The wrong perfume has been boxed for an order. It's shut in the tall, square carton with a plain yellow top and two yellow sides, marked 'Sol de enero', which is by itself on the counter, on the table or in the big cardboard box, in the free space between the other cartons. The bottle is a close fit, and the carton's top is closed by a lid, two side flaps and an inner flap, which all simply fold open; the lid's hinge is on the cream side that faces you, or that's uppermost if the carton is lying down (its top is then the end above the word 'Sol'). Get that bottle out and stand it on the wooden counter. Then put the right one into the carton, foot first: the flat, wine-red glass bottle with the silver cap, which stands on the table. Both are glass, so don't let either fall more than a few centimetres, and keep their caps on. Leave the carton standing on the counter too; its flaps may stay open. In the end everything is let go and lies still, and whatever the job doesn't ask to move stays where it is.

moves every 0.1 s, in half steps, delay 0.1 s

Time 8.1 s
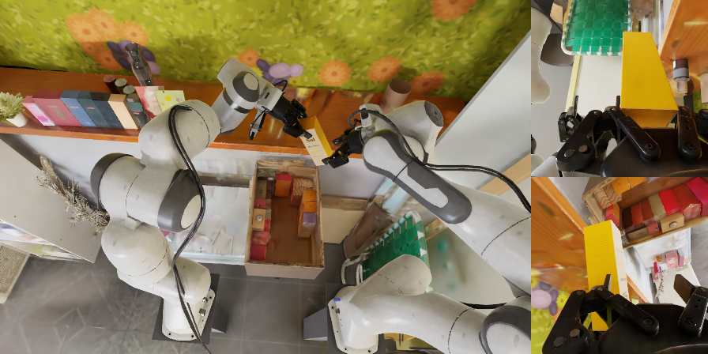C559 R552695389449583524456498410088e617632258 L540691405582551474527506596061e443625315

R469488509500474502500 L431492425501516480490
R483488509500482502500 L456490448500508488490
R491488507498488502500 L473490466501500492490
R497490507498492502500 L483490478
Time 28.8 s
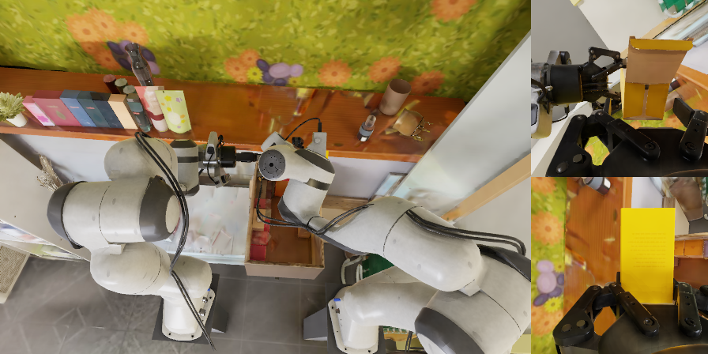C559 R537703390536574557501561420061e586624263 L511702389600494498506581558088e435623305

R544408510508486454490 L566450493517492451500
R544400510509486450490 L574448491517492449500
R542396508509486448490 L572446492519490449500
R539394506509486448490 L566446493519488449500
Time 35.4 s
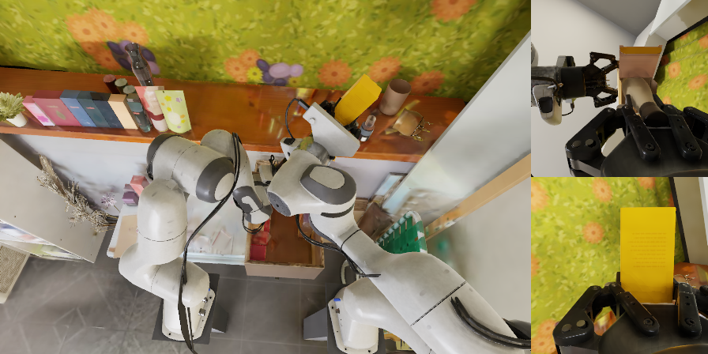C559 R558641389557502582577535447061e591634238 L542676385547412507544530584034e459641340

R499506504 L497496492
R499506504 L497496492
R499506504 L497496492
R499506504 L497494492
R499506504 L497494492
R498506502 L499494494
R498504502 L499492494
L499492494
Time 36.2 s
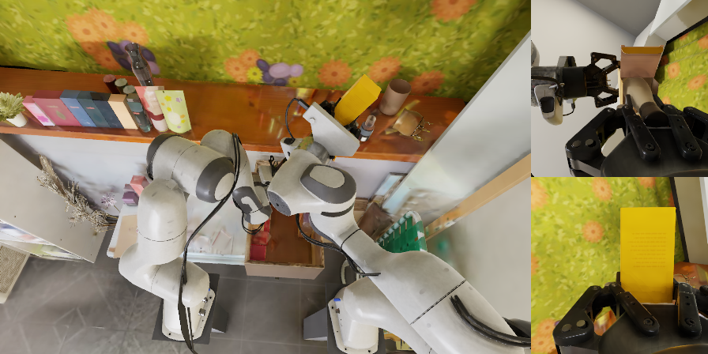C559 R558642390557503582577535446061e591634239 L541676385547412507544531584034e459641340

L499492496
L499492496
R496520499499504518490 L473502496503504518490
R492540497499508535490 L447514498501508534490
R487560494499512549490 L423522499501512550490
R483566492500514555490 L409522501498514559490
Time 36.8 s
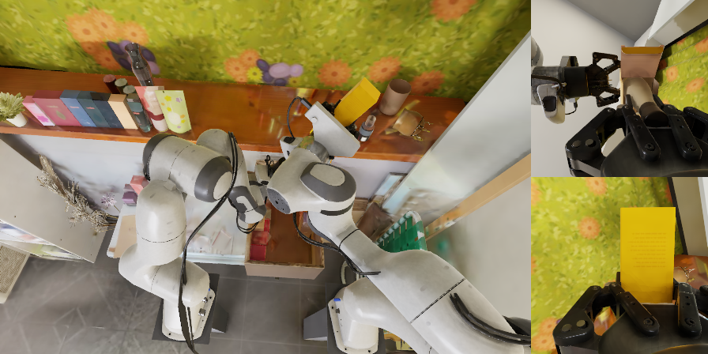C559 R558645390557509582573541445061e591634239 L538678385553415505544533584034e456639338

R478572489500516557490 L405516500497514561490
R475574483500518557490 L407510497497514561490
R473580480500518557490 L411506497497514561490
R471582478500520557490 L413502496497512561490
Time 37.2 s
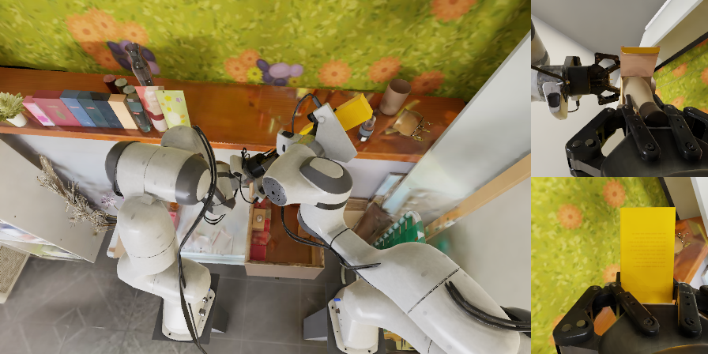C559 R555657390556529578552561440061e590632243 L522684386578437500537546580034e443630327

R466584477500520557490 L415500498496512559490
R464584477500520557490 L415498500496512559490
R459586480500518557490 L416494504496512559490
R457588480500518557490 L416492506496512559490
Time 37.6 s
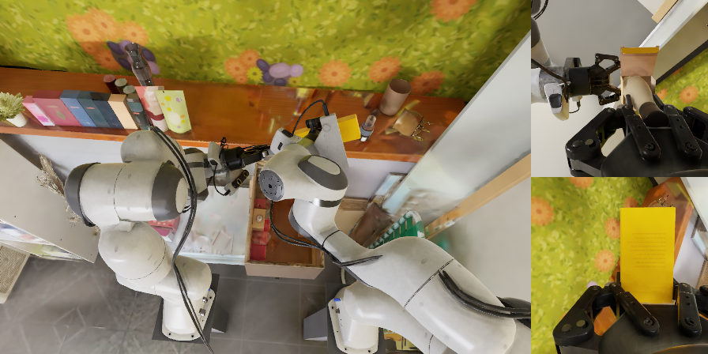C559 R550669388552543573530571436061e590630246 L511686387591460495528555578034e435624314

R455588480500518557490 L421490509496514559490
R455592480500518557490 L423490511496514559490
R453594481502518556490 L427488513496514559490
R452596479500518557490 L429486514496514559490
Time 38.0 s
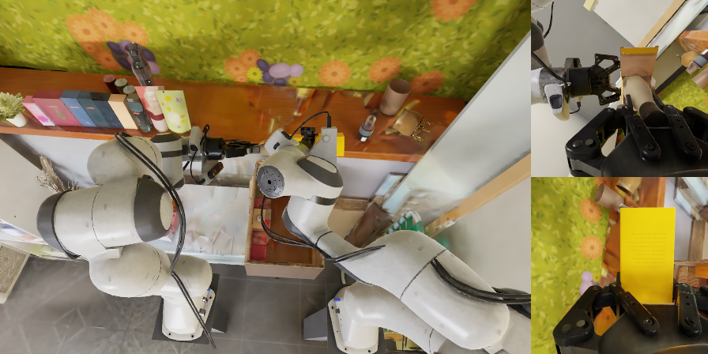C559 R540683386541560569501575434061e589629249 L497687388599491489514562577034e431622300

R448596479500518557490 L432484516494514559490
R446596477500520557490 L434482518494514559490
R444596478498520557490 L436478519494514559490
R440598476498520557490 L438476521494514559490
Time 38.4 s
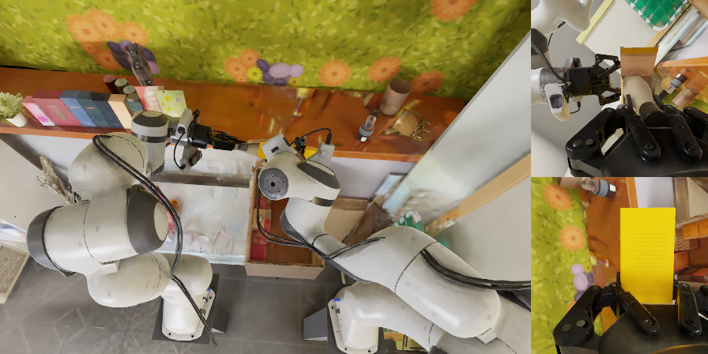C559 R529696384526570567475572435061e588627252 L487687389596521481501565576034e430622295

R438598477496520557490 L443476522494512559490
R436598477496520557490 L447474524494512559490
R463574479496516539490 L443462526496508543490
R489550481497512521490 L438450529496504525490
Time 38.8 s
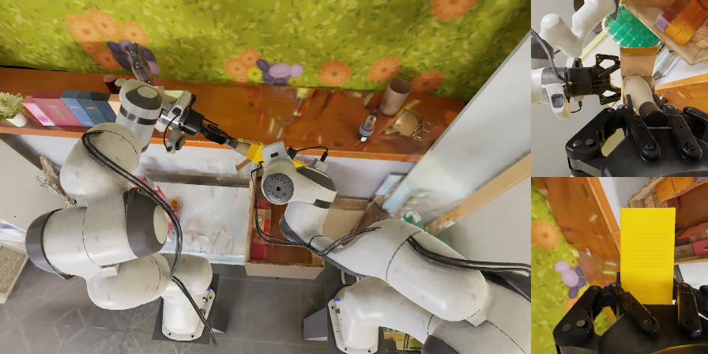C559 R517707383509576565451560437061e587626256 L478685391585547475487564576034e430622294

R508530485499508506490 L443446539495500511490
R514520486 L450450546494500503490
R516518486 L470466557494500501490
R516518484 L489478564494500501490
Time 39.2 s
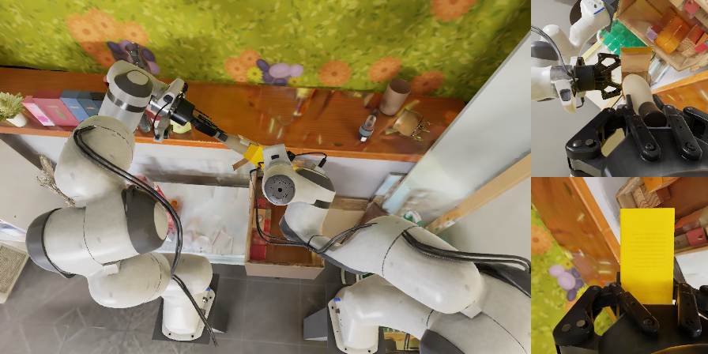C559 R517709383507576564447558438061e586626257 L471680394582551475485562577034e430622296

R514518484 L502488570494500501490
R512518482 L511490573
R512518482 L513500601501498518490
R509516480 L514510627505494534490
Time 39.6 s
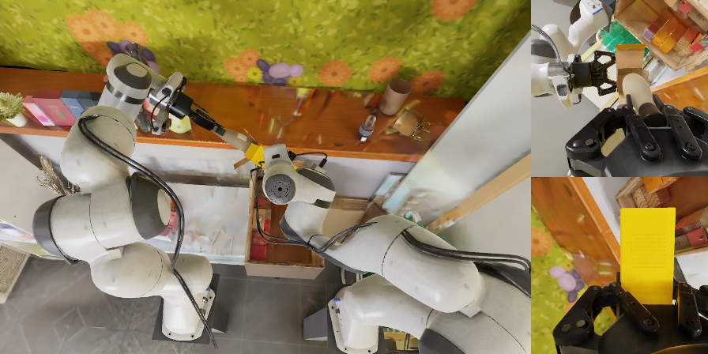C559 R517709384508576564446557438061e586625257 L470681400581552474484563576034e431623303

R509514480 L515522647511494551490
R507512481 L514528656515494561490
R509512480 L514532654515494564490
R512512482 L512532652516492566490
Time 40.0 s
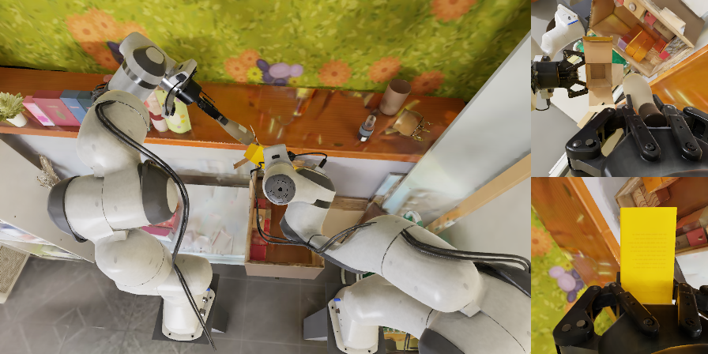C559 R517709383507576564447557438061e586625257 L470687418564574480467550580034e433624312

R512512482 L509536644516490566490
R512512482 L508538636518490566490
R512512482 L508544622517490564490
R512512482 L508546610519490564490
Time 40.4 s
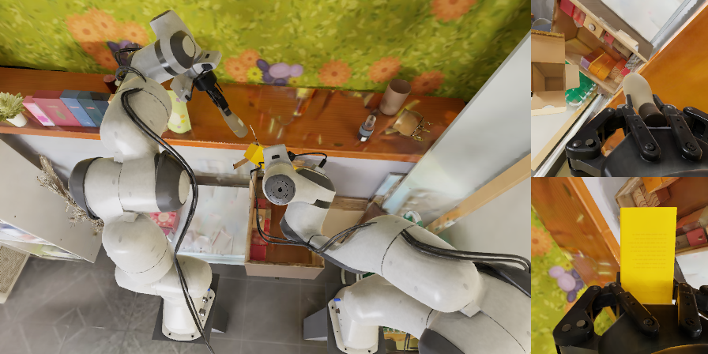C559 R517709383508576564447558438061e586625257 L469694434535593488451529582034e437627322

R512512484 L508544594518490558490
R512506486 L507540580518492552490
R513500492 L509528563514492538490
R512498496 L510518553512492529490
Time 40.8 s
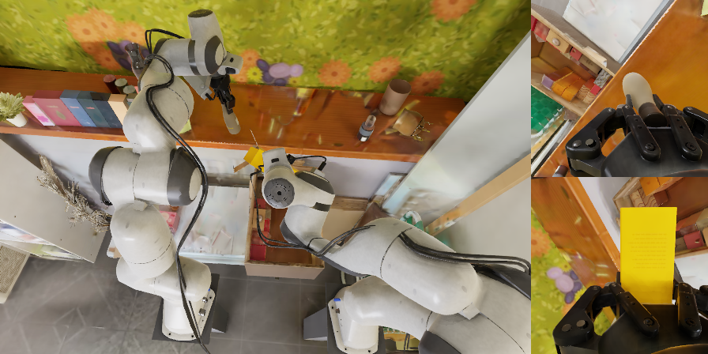C559 R517711382508576564447558438061e586626257 L469702442510599495445510583034e441629327

R510498497 L508506541510494517490
R508498497 L509496535507496509490
R508498497 L510490529507496503490
R508498497 L512488525506496501490
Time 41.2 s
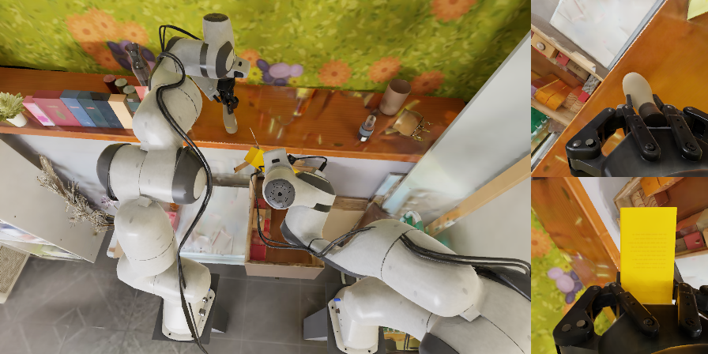C559 R518711381508576564447558438061e586626256 L468705445500600498444502582033e443630329

R508498497 L511490523504496501490
R508498497 L511492523504496501490
R506498499 L511492523504496501490
R506498499 L511492523504496501490
R506498499 L513492522504496501490
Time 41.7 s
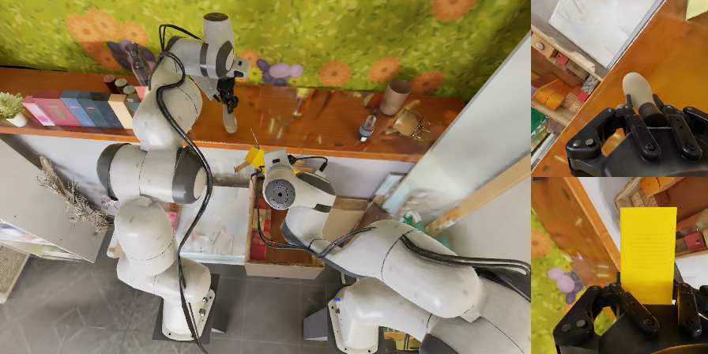C559 R518711381508576564447558438061e586626256 L468704445500600498443502582033e443630329

R504500499 L513492522504496501490
L513492520
L512494516
L510496515
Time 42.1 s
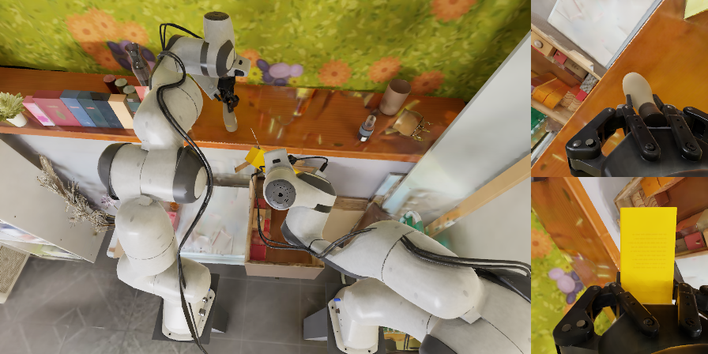C559 R518711381509576564447558438061e586626255 L468704446500600499443501582033e443631330

L510496513
L510496513
L510496513
L510496513
L510496511
L507498509
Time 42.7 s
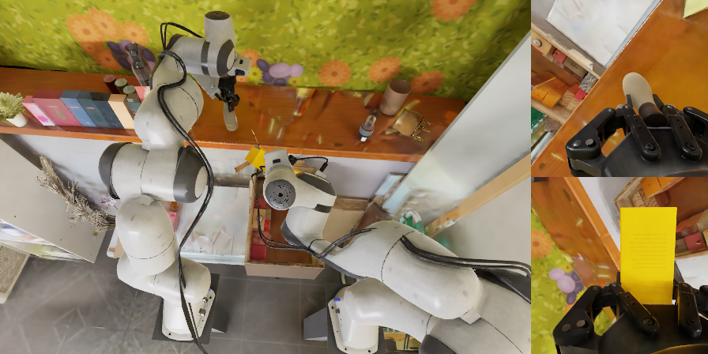C559 R518711381509576564447558438061e586626255 L469704447500600499442500582033e443631330

L505498505
L501500504
hold
hold
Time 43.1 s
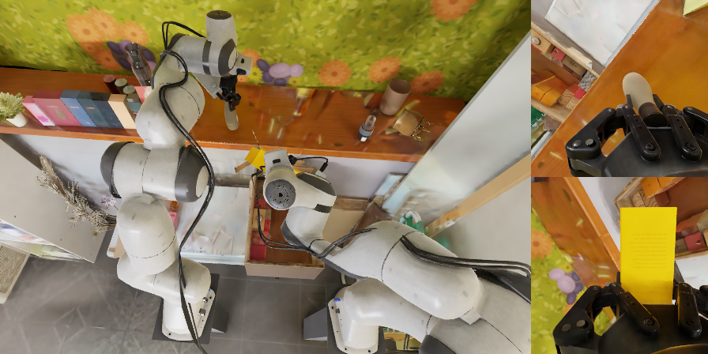C559 R518711381509576564447558438061e586626255 L470703448499600500442500581033e444631331

hold
L500514500497500507490
L498530500492500513490
L500532500492500511490
L504530497491500507490
L501522496492500503490
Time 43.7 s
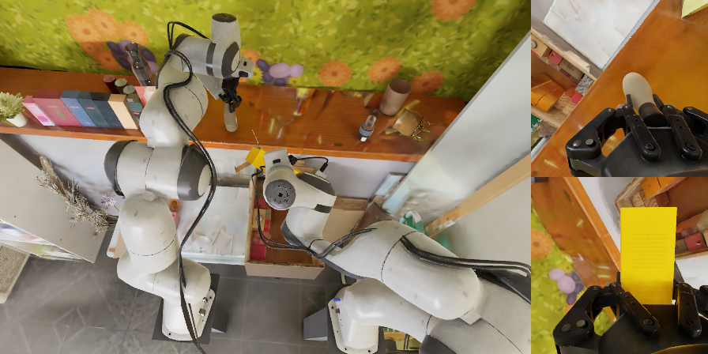C559 R518711381509576564447558438061e586626255 L469707449495600498442499581033e445632333

L497514494
L497504492
L497498492
L497496490
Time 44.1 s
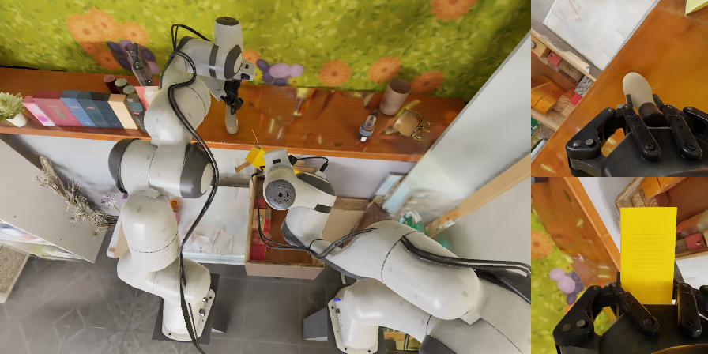C559 R518711381509576564447558438061e586626255 L470710449494600497442499581033e446634334

L497498490
L497498490
L497498490
L497498490
L497498490
L497498490
L497498492
L497498494
hold
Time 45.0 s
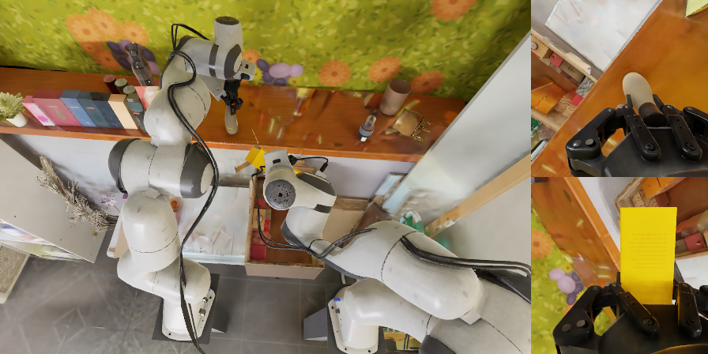C559 R518711381509576564447558438061e586626255 L470709448494600495442500581033e446634334

hold
hold
hold
L498500500500500500540
L498500500500500500540
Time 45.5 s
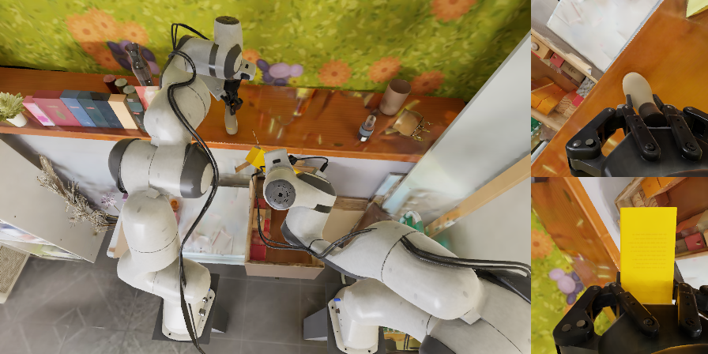C559 R518711381509576564447558438061e586626255 L470709448494600495442500581033e446634334

L498500500500500500540
L498504498500500500534
L497508496500500500525
L497510496500500500516
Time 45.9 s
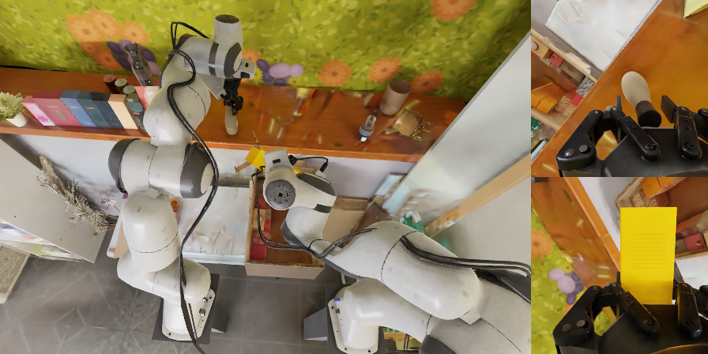C559 R518711381509576564447558438061e586626255 L470708448494600496442500581064e446634334

L499510496500500500506
L499510496
L499510496
L499510496
L499510496
L499510496
L499508496
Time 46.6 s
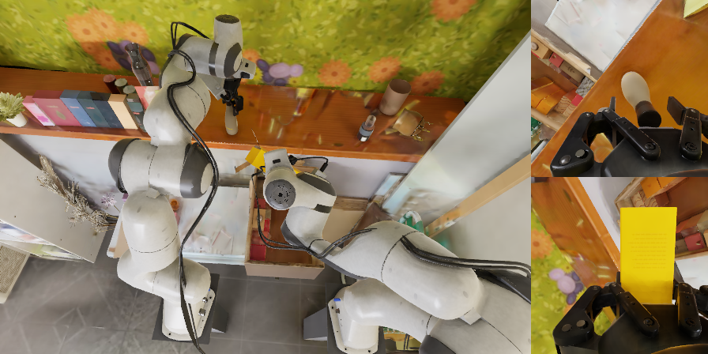C559 R518711381509576564447558438061e586626255 L470708448494600496442500581075e446634334

L499508496
L500504498
hold
L493474493
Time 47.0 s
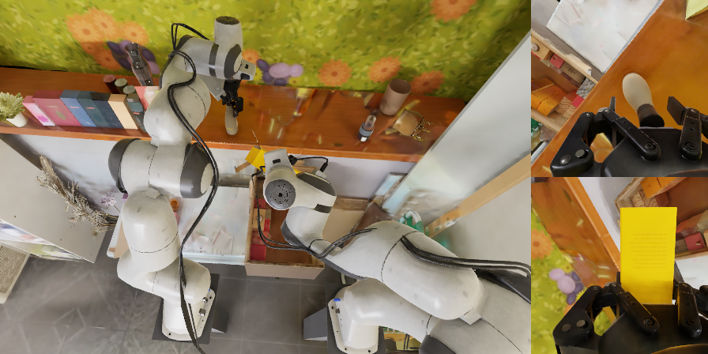C559 R518711381509576564447558438061e586626255 L469709448493600495442500581075e445633333

L486446486
L458438435
L433436386
L402466356502490500500
L380498338504478497500
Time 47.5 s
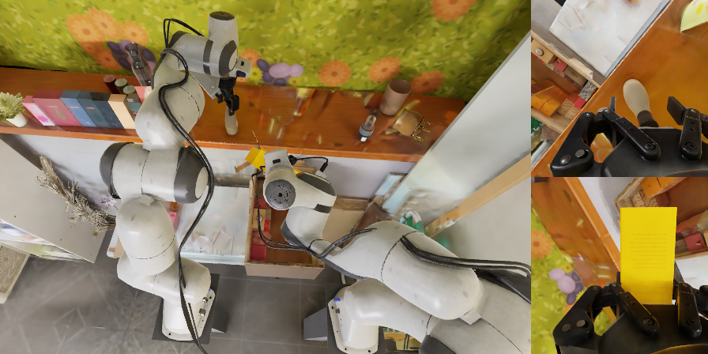C559 R518711381509576564447558438061e586626255 L464703442493600496441499581075e443630327

L366542356507460495500
L362574381513446494500
L363594403515438494500
L364602415518436495500
